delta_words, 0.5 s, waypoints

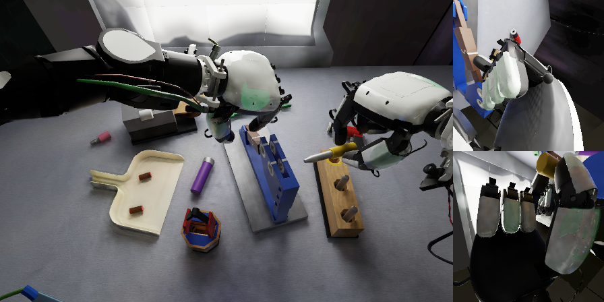R 173 365 251, -79 60 -10, 22 13 -97, 14, tips 47 91 67, 47 52 70, 23 73 8, 36 71 -7, 49 71 -22. L 12 385 309, 13 96 -23, 93 -4 37, 29, tips 28 -101 76, 28 -44 79, 18 -73 13, 35 -70 1, 50 -70 -13. Camera 500, -3 82 57, 100 4 0

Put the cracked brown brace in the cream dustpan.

R right 0 close 14t500501500i500500500 L right 32 up 1 near 8 tipaway 3 cw 7 tipleft 3 open 6t500501500i500499500
